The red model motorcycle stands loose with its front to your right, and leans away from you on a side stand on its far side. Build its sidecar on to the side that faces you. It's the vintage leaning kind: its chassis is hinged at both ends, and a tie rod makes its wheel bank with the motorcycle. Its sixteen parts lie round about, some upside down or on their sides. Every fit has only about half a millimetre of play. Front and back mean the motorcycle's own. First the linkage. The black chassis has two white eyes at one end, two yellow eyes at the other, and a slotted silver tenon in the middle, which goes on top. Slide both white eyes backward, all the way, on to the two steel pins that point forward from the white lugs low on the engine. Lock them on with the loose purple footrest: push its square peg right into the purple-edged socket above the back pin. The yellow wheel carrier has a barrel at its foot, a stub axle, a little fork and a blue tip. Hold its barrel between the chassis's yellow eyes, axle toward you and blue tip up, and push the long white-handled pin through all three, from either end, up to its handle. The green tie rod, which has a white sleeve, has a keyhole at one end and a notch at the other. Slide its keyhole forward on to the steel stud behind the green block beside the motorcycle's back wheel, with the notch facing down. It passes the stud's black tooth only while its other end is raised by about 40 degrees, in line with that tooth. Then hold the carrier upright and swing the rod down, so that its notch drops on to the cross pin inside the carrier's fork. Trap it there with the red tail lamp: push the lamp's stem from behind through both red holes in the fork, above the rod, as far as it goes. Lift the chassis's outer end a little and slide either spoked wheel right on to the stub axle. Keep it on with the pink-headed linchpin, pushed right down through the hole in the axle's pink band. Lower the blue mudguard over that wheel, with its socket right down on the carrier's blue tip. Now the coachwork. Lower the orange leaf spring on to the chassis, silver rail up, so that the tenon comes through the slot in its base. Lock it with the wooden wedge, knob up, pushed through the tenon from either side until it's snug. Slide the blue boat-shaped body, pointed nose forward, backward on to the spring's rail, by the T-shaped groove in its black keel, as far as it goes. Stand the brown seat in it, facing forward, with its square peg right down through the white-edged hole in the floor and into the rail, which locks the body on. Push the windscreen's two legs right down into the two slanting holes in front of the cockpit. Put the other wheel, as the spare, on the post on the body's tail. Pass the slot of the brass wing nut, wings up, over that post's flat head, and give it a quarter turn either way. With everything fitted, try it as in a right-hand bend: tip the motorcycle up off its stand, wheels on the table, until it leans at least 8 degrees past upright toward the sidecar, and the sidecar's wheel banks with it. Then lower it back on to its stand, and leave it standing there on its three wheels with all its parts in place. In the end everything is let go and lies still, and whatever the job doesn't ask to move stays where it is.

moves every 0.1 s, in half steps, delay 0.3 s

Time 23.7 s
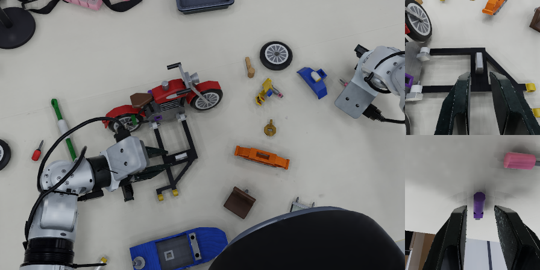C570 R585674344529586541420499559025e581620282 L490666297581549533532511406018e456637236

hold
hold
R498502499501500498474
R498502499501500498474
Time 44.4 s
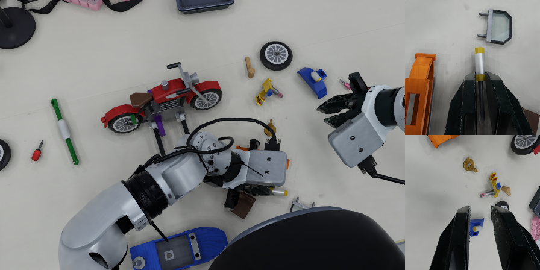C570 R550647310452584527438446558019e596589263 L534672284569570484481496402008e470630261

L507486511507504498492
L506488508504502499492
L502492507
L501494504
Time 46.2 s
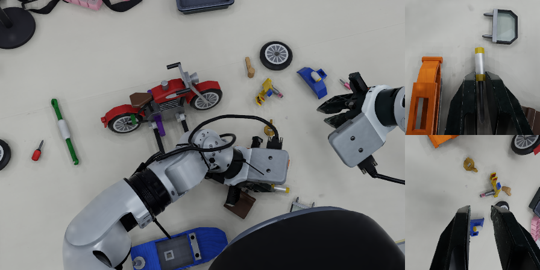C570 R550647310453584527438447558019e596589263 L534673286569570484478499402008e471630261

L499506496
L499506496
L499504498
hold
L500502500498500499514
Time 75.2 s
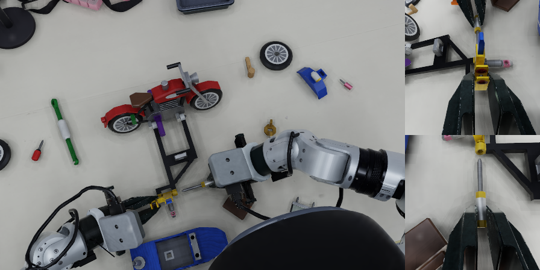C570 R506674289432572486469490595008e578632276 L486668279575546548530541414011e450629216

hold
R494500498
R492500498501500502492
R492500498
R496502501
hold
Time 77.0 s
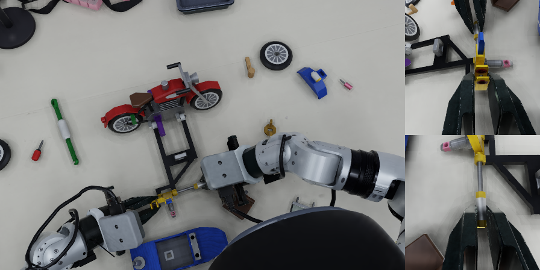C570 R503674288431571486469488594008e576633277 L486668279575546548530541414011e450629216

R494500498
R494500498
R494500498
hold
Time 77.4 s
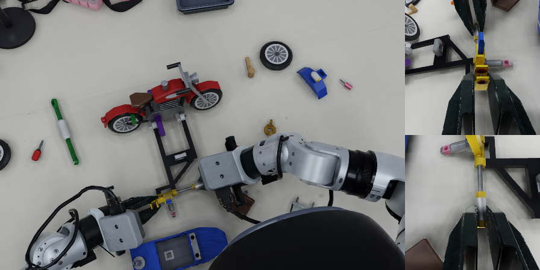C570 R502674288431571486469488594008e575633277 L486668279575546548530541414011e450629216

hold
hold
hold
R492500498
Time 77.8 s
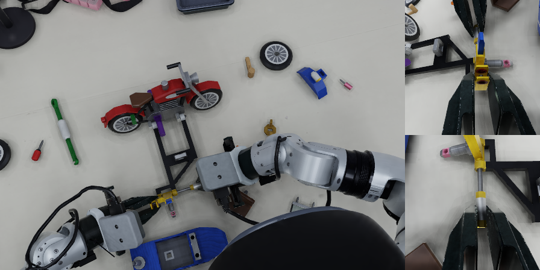C570 R501674287431571486469488594008e574634277 L486668279575546548530541414011e450629216

R483500495
R479500494
R483500495502498501492
R487500496
R487500496
R485500495
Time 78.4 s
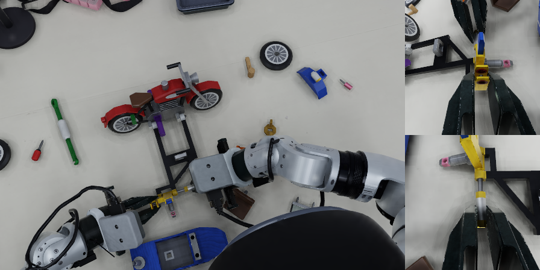C570 R499674286431571486469488594008e572634278 L486668279575546548530541414011e450629216

R485502495
R490500497
R496500499
hold
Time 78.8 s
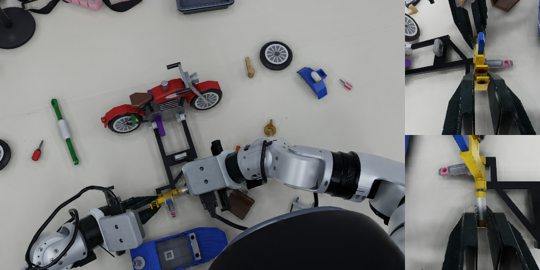C570 R496674286431571486468487594008e570635278 L486668279575546548530541414011e450629216

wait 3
R498500499500500500514
R498500499500500500511
R498500499500500500508
hold
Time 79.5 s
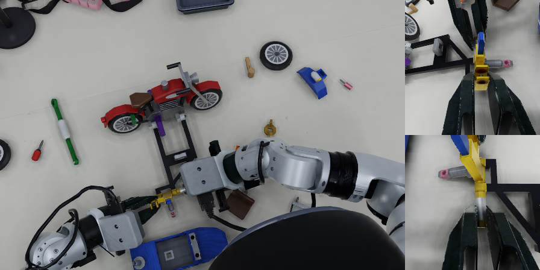C570 R496674286431571486468487594009e570635278 L486668279575546548530541414011e450629216

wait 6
L500500500500498500514
L500500500500498500510
L498500499500498500508
L496504499
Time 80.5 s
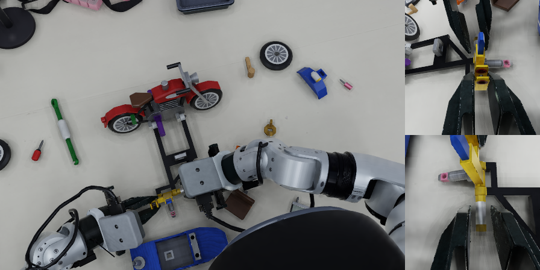C570 R495674285431571486468487594018e569635278 L486668279575546548530541414011e450629216

L496502499
L496502499
hold
hold
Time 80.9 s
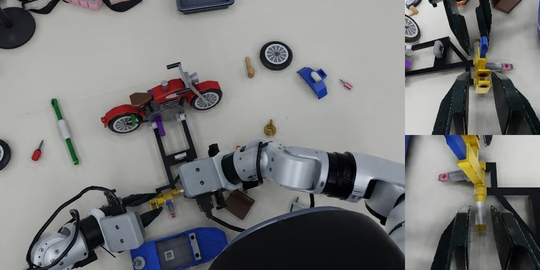C570 R495674285431571486468487594018e569635278 L486668279575545548531541414020e450629216

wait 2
R524480505 L484492491500500500508
R543460509 L468482482500500500508
R534460504 L473480486
R503472489496496505500 L484480491
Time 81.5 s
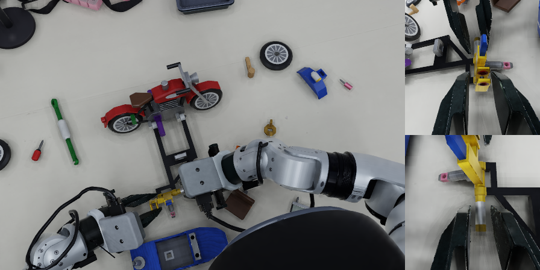C570 R496674286431572487468487594018e570635278 L485668279574546548531541414022e449629215

R493488489 L488484492
R496494493 L487486496503508511500
R494494492 L491488502507514525500
R493492494 L491490508508520536500
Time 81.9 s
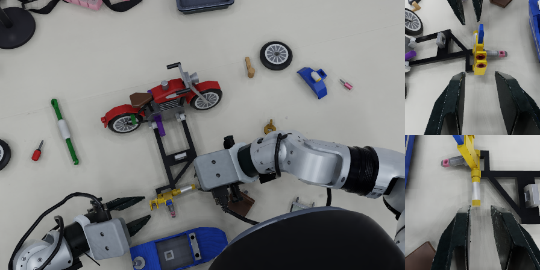C570 R501670288432573488469486594018e575632279 L481666276574547548531541414028e448625214

R495494496 L488492511509520540500
R497496497 L482494518509520540500
L477496520508520542500
L470496524508520542500
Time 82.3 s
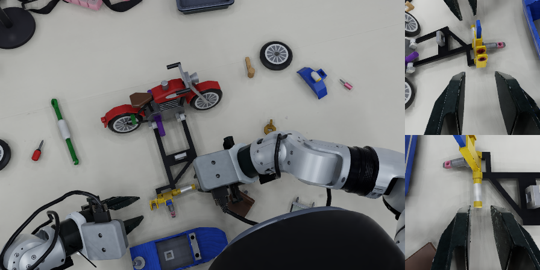C570 R501669287432572487468487594018e574632279 L478664276570556544517547413028e446622215

L467498526506520542500
L463500526504520541500
L458504529504520541500
L458506529506520542500
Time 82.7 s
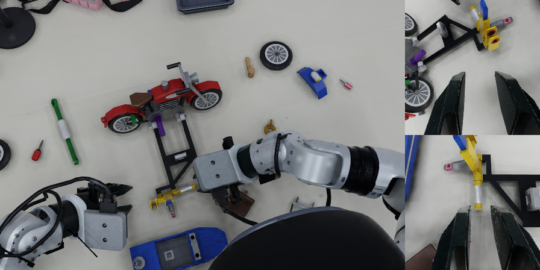C570 R501669287432572487468487594018e574632279 L474663280559570540493553416028e445619219

L455506530506520542500
L452504534506520542500
L452504536506520542500
L452506536506520542500
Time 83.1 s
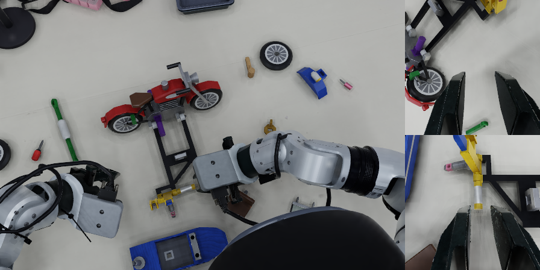C570 R501669287432572487468487594018e574632279 L467662286545581537470552420028e444618225

L452508536504520541500
L450508535506520542500
L450510535506518543500
L452508534506520543500
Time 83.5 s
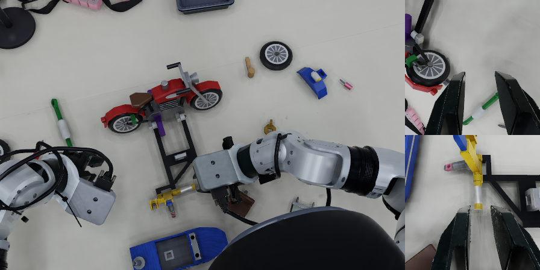C570 R501669287432572487468487594018e574632279 L460663293528589536448546428028e444618232

L458506535506520542500
L457508533506520542500
L464508531507520540500
L473504521505514531500
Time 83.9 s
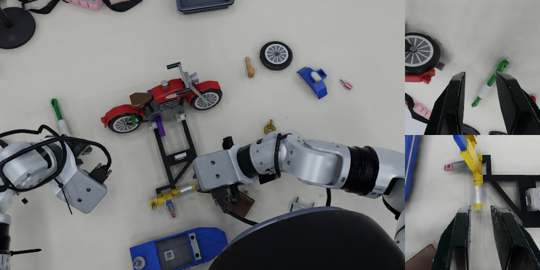C570 R501669287432572487468487594018e574632279 L452664299510592538430534437028e445618239

L480502519507512527500
L484500520507512527500
L485500523507514527500
L490496520505510518500
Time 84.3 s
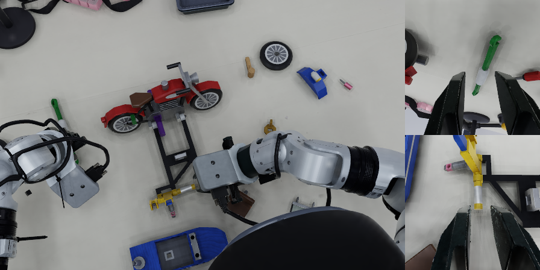C570 R501669287432572487468487594018e574632279 L446666303495592540419520445028e446618242

L492496519506508516500
L492498519506508516500
L492500520507510519500
L492500520507510519500
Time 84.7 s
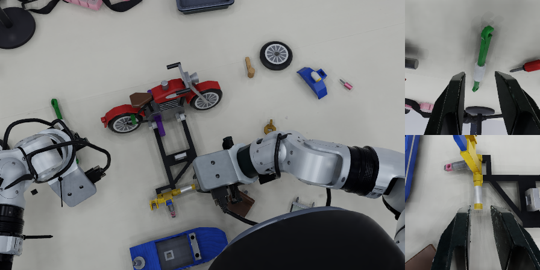C570 R501669287432572487468487594018e574632279 L444667305487590542413510451028e447618243

L495496517507506512500
L498494514505504506500
L501492511
L502492509
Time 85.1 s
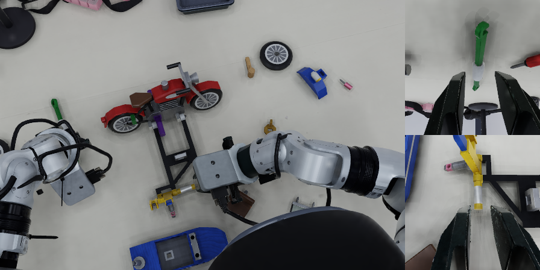C570 R501669287432572487468487594018e574632279 L442669306481588544411503455028e447619244

L502492509
L502492509
L500494506
L499496502
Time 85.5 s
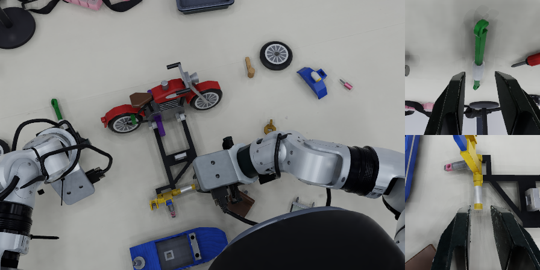C570 R501669287432572487468487594018e574632279 L442669307480587545410503456028e448619244

hold
hold
hold
L496506507
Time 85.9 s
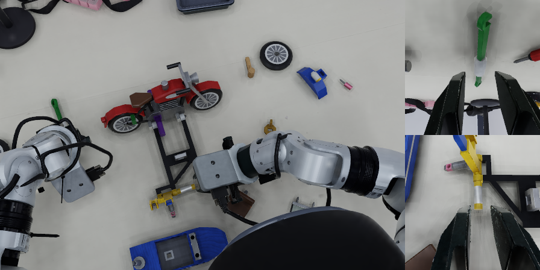C570 R501669287432572487468487594018e574632279 L442668308480587546410503456028e448618244

L490514514504502499500
L488514511
L487516509
L493516508
L493516508
L494514507
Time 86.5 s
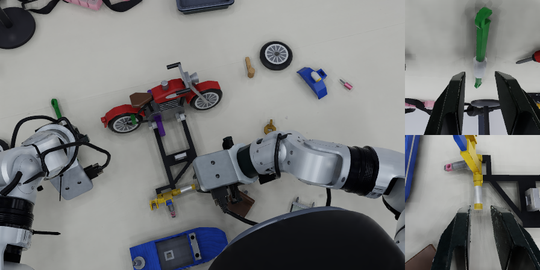C570 R501669287432572487468487594018e574632279 L441670309481586548410504457028e448619245

L495514509
L495516509
L494514507
L493508502
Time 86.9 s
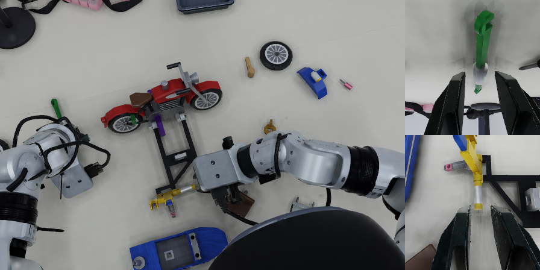C570 R501669287432572487468487594018e574632279 L441672311481586548410504457028e449620247

L496502501
hold
hold
L499500502500500500477
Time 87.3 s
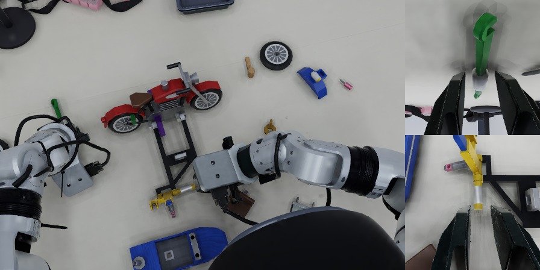C570 R501669287432572487468487594018e574632279 L440674312481586548410504457028e450620248

L500500500500498500477
L500502500500500500489
L500502500500500500493
L502502499500500500493
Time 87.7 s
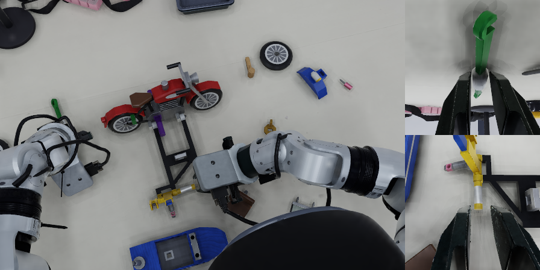C570 R501669287432572487468487594018e574632279 L440674312481586548410504457015e450620248

L501502498500500500493
hold
hold
hold
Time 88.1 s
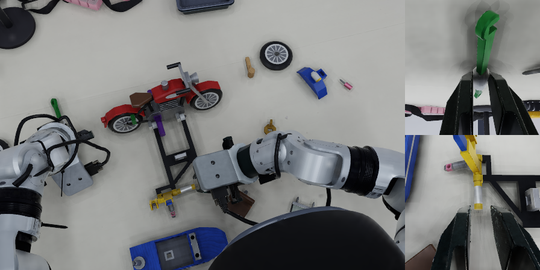C570 R501669287432572487468487594018e574632279 L440674312481586548410503457013e450620248

hold
L499480498
L501460498
L507446477494498484490
L516440459490496470490
L529440446487496459490
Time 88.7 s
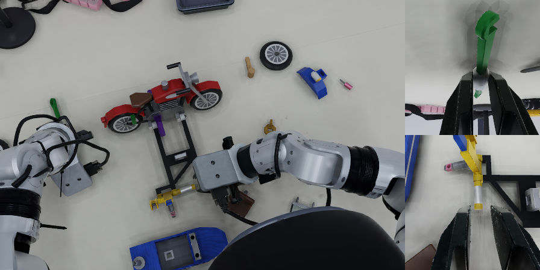C570 R501669287432572487468487594018e574632279 L439673311480586548410503457013e450619248

L545438447489496455490
L553436449489496455490
L559440451489496455490
L566444455487496454490
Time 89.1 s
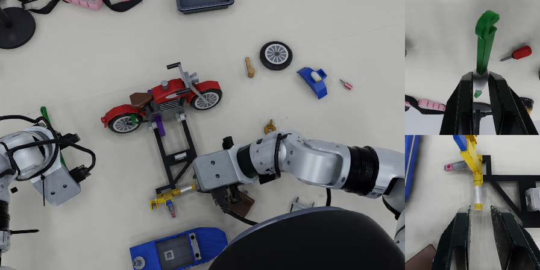C570 R501669287432572487468487594018e574632279 L440663303491591541413513453013e446614243

L570448461487496454490
L574458468487496454490
L574462476487496454490
L570470490487494454490
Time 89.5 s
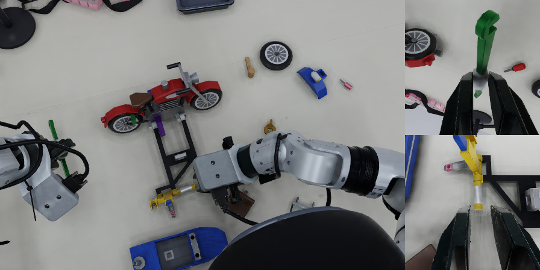C570 R501669287432572487468487594018e574632279 L448654295512593534420530448013e444609238

L568476497487494454490
L559490512488494457490
L549500519489492461490
L535502521492494470490
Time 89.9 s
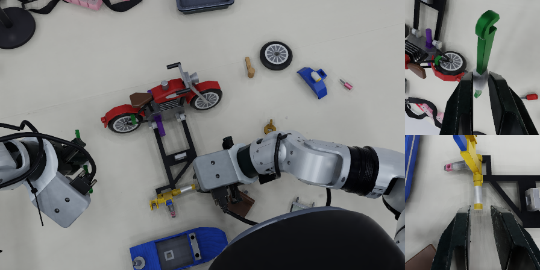C570 R501669287432572487468487594018e574632279 L460648291535590527431544443013e443607237

L521504519494494479490
L517504520495496482490
L514504517496496484490
L508504515499498489490
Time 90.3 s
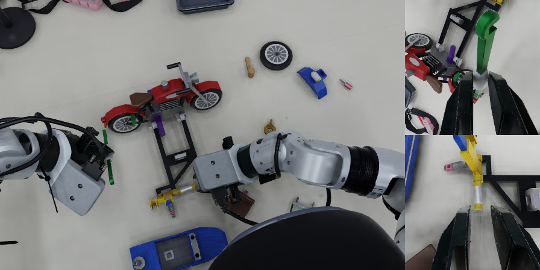C570 R501669287432572487468487594018e574632279 L468649293551583522442552437013e445610241

L506502514
L507504517
L506504516
L504504514501498498490
